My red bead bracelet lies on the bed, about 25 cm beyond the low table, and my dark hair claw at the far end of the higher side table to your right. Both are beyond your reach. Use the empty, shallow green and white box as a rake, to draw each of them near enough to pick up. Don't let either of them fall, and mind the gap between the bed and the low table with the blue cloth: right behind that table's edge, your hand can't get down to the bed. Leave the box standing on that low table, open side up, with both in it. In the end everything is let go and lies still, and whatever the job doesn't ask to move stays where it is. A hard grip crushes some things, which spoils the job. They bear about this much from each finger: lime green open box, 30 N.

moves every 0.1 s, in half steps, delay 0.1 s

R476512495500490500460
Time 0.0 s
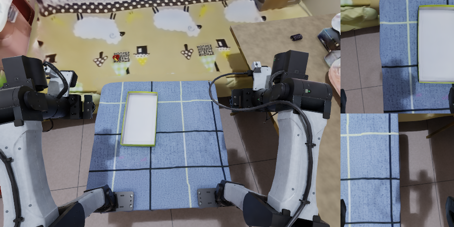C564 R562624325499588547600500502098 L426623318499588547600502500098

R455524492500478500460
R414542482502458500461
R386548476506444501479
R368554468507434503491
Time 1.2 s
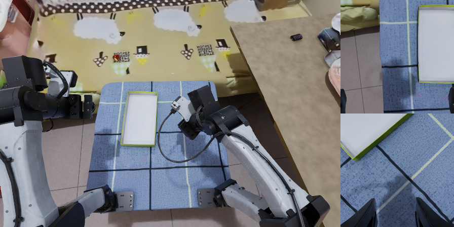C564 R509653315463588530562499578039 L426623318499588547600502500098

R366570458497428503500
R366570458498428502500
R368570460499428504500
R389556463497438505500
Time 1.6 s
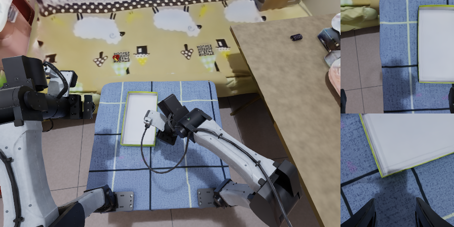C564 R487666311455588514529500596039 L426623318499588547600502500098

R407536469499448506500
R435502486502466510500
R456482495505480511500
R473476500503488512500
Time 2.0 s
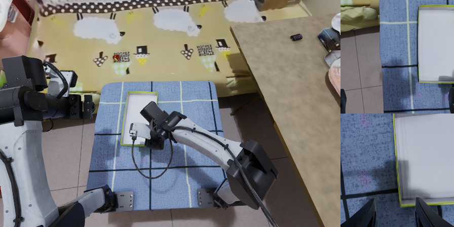C564 R476675306455590501506502600039 L426623318499588547600502500098

R476478501502492510500
R476478501502492510500
R478478501502494510500
R484484500500496508500
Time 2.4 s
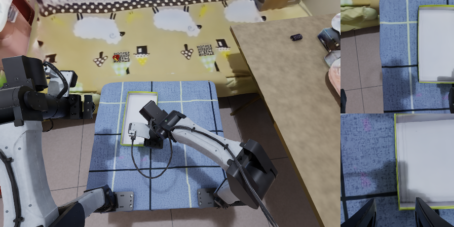C564 R474674306453588501504501600039 L426623318499588547600502500098

R489492498
R494494499
R496498501
hold
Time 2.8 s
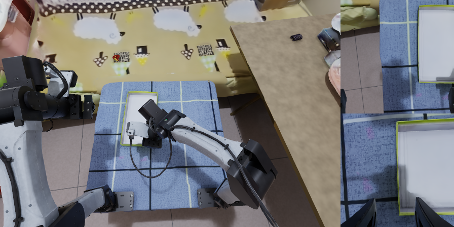C564 R473673306451587500503501600039 L426623318499588547600502500098

hold
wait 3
R496526501
R492550502502498500500
R497576495
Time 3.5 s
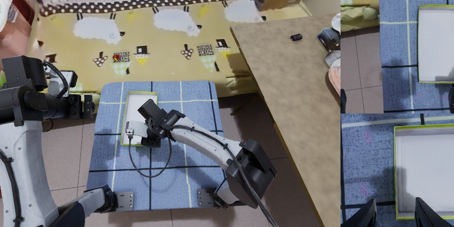C564 R471673308449586502502499600039 L426623318499588547600502500098

R511594485492498490500
R517574484492500490500
R517562486494500491500
R516554488497500495500
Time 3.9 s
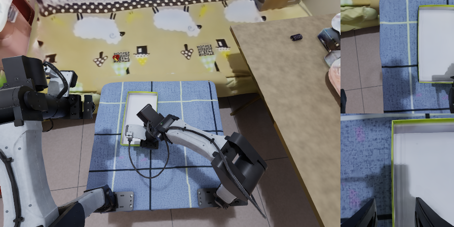C564 R469683308449586501501499600039 L426623318499588547600502500098

R517558486496500493500
R521550483494500491500
R521544485494500493500
R518540488497500495500
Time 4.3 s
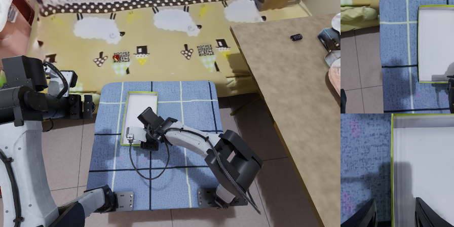C564 R468688308449586501501499600039 L426623318499588547600502500098

R519542485494500493500
R521542485494500491500
R521540485494500493500
R520538487497500495500
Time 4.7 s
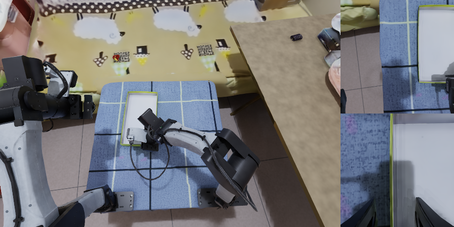C564 R468691308449586501501499600039 L426623318499588547600502500098

R519538485494502493500
R521532485494502493500
R519526485494502493500
R519522485494500493500
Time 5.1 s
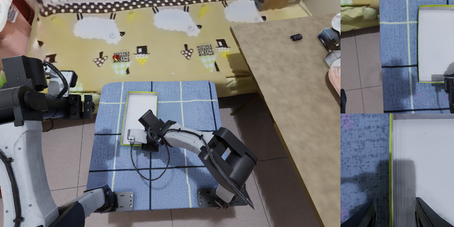C564 R469693308449586501501499600039 L426623318499588547600502500098

R520520487496500493500
R520520487496502493500
R518520488497502495500
R516516490497502495500
R509508496
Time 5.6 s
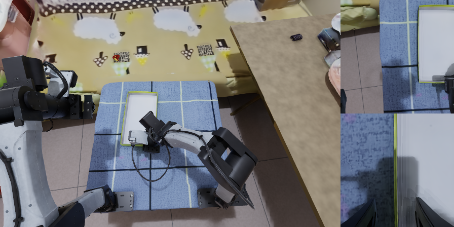C564 R470695307450587500501501600039 L426623318499588547600502500098

R504504499
R504502499
R504502499
hold
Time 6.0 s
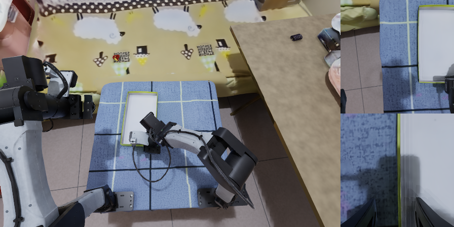C564 R471696306451587500501501600039 L426623318499588547600502500098

hold
hold
R500500502500500500467
R500498500500500500467
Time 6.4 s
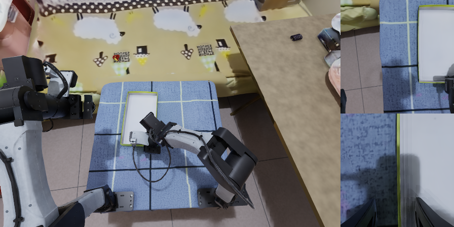C564 R471696306451587500501501600020 L426623318499588547600502500098

R500498500500500500487
hold
hold
hold
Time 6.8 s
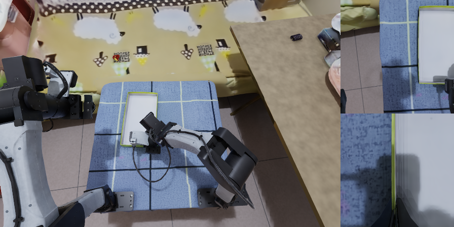C564 R471696306451587500501501600003 L426623318499588547600502500098

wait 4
R500490500
R500480500
R498458502
R493438506
R499400549510524518500
R508370592518548533500
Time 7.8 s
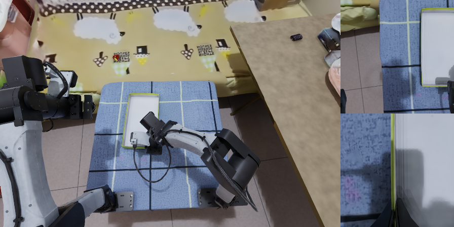C564 R473692304454589498502504600002 L426623318499588547600502500098

R521348622520566545500
R532342634521572549500
R540348624517570549500
R545354619515568550500
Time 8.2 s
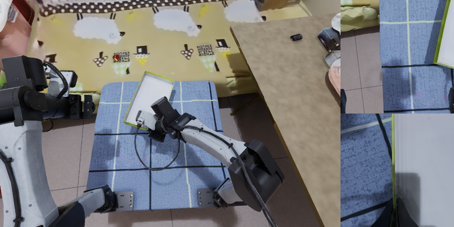C564 R478670323439575525536498593003 L426623318499588547600502500098

R551352618516564552500
R556346615516560554500
R562340613518556555500
R564330613523554556500
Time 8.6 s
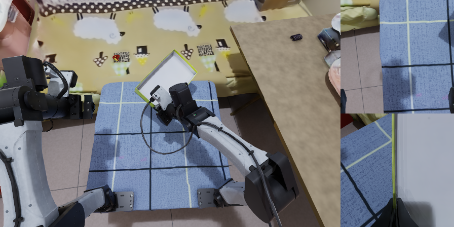C564 R486653341435557550564505577003 L426623318499588547600502500098

R567322608525550558500
R574322602525546558500
R583324598527544557500
R591326595527544557500
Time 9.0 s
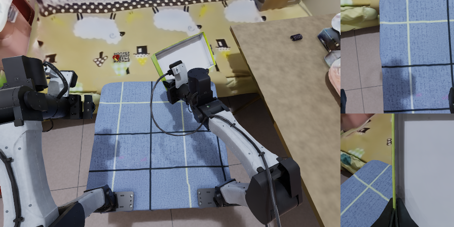C564 R498631358439532572579517559003 L426623318499588547600502500098

R598334591527542557500
R604346590525540556500
R614362589523540556500
R620370588523540558500
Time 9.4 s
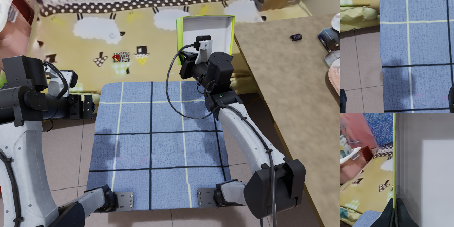C564 R510611370448507585582531548003 L426623318499588547600502500098

R629374582526540560500
R636376576526540562500
R647382570528538563500
R656388566531538567500
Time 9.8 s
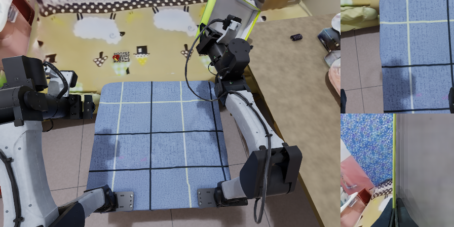C564 R529594384467483593579550537003 L426623318499588547600502500098

R666400557534536568500
R671410552534534570500
R677422542536530572500
R682430535541528573500
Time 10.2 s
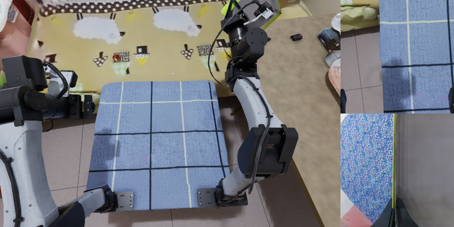C564 R553582395494462592565569533003 L426623318499588547600502500098

R686444526545526572500
R689456519547524572500
R691472511546520570500
R692482504549518565500
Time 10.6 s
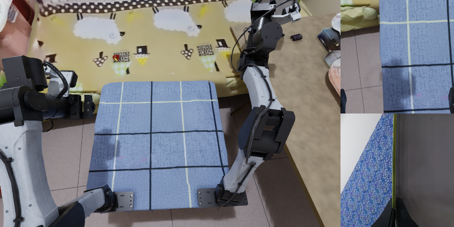C564 R581577402522448583544581539003 L426623318499588547600502500098

R689492495550516560500
R686504489549514557500
R680514482548512549500
R678522479544510543500
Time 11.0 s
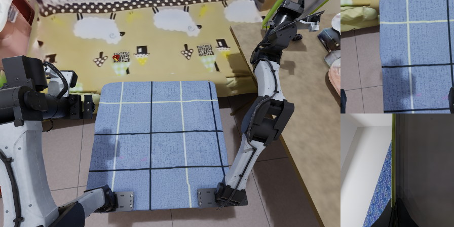C564 R615580405549443565522581555003 L426623318499588547600502500098

R649524477536508533500
R620520477528504524500
R567502479521502514500
R528484479518500506500
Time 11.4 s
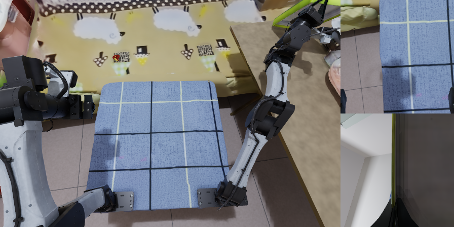C564 R636588404561445557512578562003 L426623318499588547600502500098

R510474479515500501500
R504474483512500499500
R504474483512500497500
R504476483510502498500
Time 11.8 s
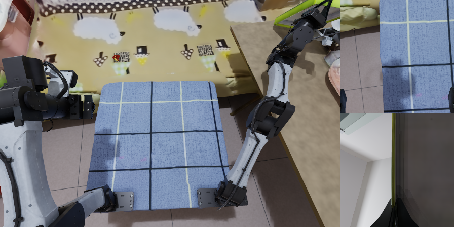C564 R637588404562445556510576564003 L426623318499588547600502500098

R503482487508502498500
R503494493
R502498498
R502504502
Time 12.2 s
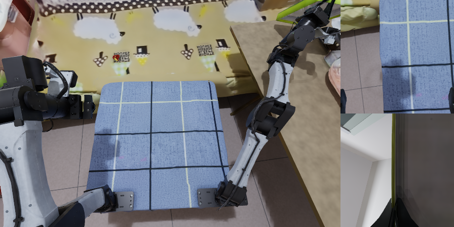C564 R637584402561442553511574567003 L426623318499588547600502500098

R502506502
R500504502
hold
hold
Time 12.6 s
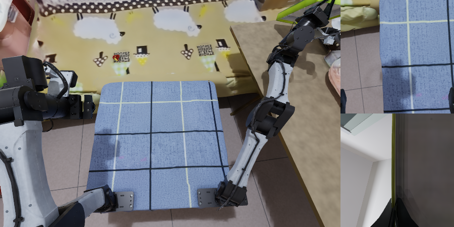C564 R637585402562442553511573567003 L426623318499588547600502500098

hold
R501506504498500500500
R502510508496500501500
R502512510
R503516512494500501500
R503518512492500502500
R502514510492500500500
R502516510492500500500
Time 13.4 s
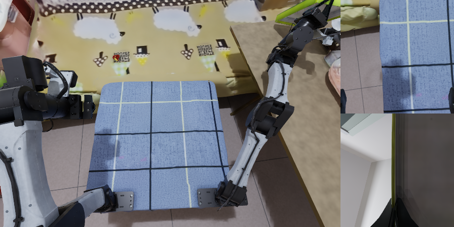C564 R637587403562443554511574566003 L426623318499588547600502500098

R501522514492500500500
R501524514492500500500
R501530514492500500500
R503532512492500500500
R503532512492500500500
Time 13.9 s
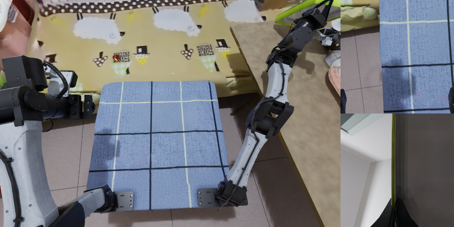C564 R637588404562443554511574566003 L426623318499588547600502500098

R501534512492500500500
R500530508494500499500
R500530508492500500500
R500530508492500500500
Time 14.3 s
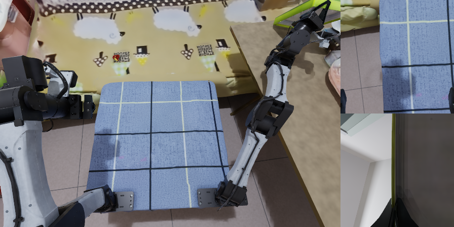C564 R638592404562444555510575565003 L426623318499588547600502500098

R499522504494500499500
R499520504494500499500
R499522504492500500500
R497524505494500499500
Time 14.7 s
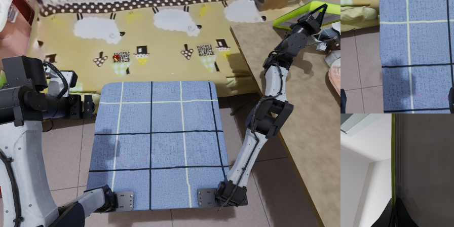C564 R638594404562444554511575566003 L426623318499588547600502500098

R500500500500500500500
R500500500
hold
hold
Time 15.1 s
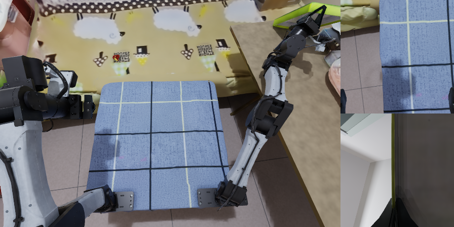C564 R638595404562443554511574566002 L426623318499588547600502500098

hold
R498492498494500499500
R495484495490502500500
R486480472488504501500
R478478449486508501500
R475474432488512501500
R472468422489514498500
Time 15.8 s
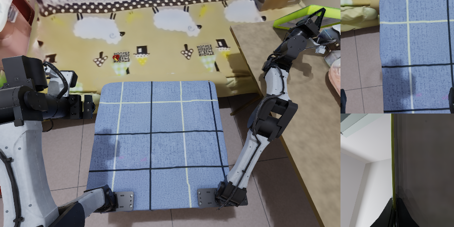C564 R636595399564447556510578562003 L426623318499588547600502500098

R472468418489516498500
R470470421489516498500
R466472421489516498500
R462474422489516498500
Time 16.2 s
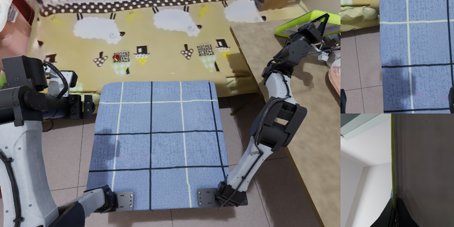C564 R632593388568450554512580558003 L426623318499588547600502500098

R460476423489516498500
R460476421489516498500
R463478424489516498500
R467480434489514498500
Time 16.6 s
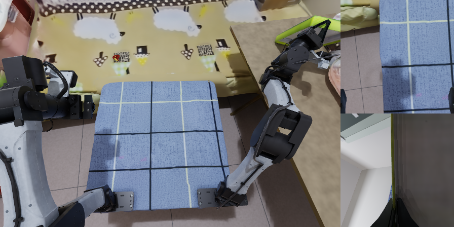C564 R628591378571453553515583554003 L426623318499588547600502500098

R471484443491512498500
R479486460493510497500
R480488466493508497500
R480490467493508497500
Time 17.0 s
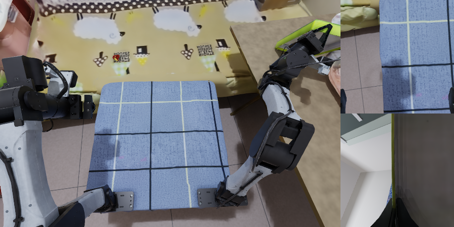C564 R624590371573454551517584552003 L426623318499588547600502500098

R478490466493506497500
R480490467493506497500
R480490467494506499500
R481490469494506499500
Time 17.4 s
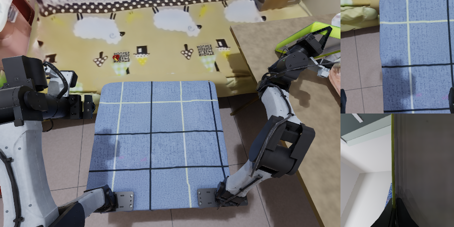C564 R623589368574455550517585550003 L426623318499588547600502500098

R481490469494506499500
R482492475493506497500
R486492483493504497500
R487494487493504497500
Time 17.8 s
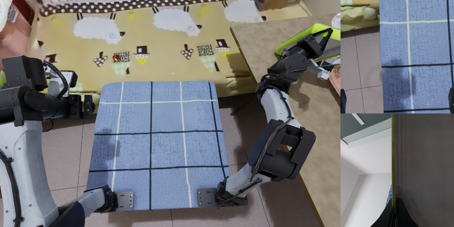C564 R622589366575456549518585550003 L426623318499588547600502500098

R489494488493502497500
R489494488495502497500
R489494486495502497500
R492496490
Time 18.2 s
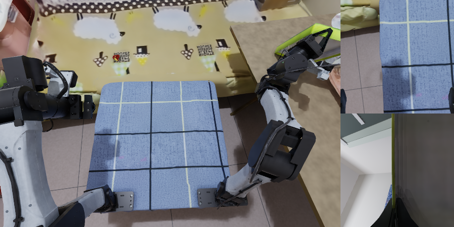C564 R621588365575456549518585549003 L426623318499588547600502500098

R495498495
hold
hold
hold
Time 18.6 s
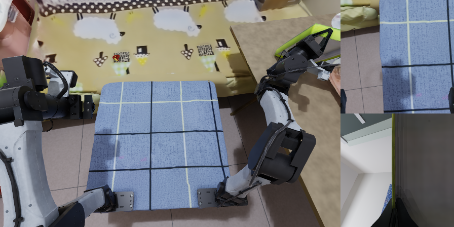C564 R620588364575456549520586548003 L426623318499588547600502500098

hold
R504496507
R505490515
R510472526
R514456536
R492430537511492504500
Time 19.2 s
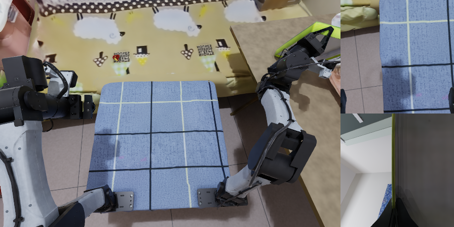C564 R621586366575457550519587546003 L426623318499588547600502500098

R465416536521484510500
R413408532531468522500
R375408526538454533500
R348424515528448543500
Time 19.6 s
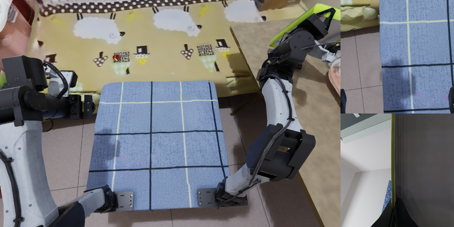C564 R613577373573462556509587548003 L426623318499588547600502500098

R337416495525448548500
R340434480508456543500
R346464479490462539500
R362514488467468528500
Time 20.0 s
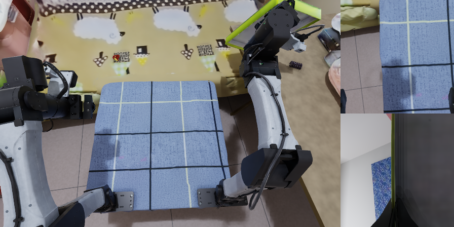C564 R583574377561483578478590537003 L426623318499588547600502500098

R374548495457472518500
R387572499450476507500
R393580499447478500500
R402590501445478492500
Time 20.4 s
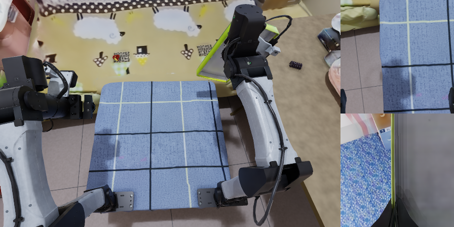C564 R560589375546519587471595495002 L426623318499588547600502500098

R406606509442478486500
R408628510436476481500
R408634508435474476500
R408634502437470473500
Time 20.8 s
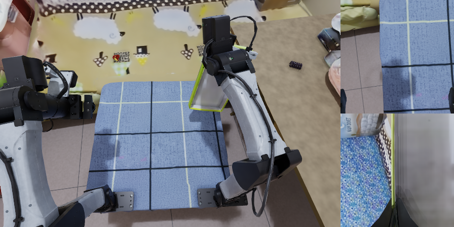C564 R542613370537553576487584448002 L426623318499588547600502500098

R409634498437470473500
R411638495437468473500
R412642493437470473500
R413646489439470475500
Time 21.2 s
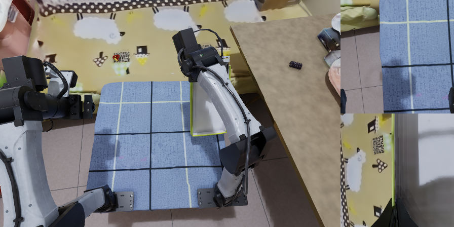C564 R528636366536575556512556418002 L426623318499588547600502500098

R415648484441472474500
R416648482446476477500
R418650479448478479500
R419654477455484481500
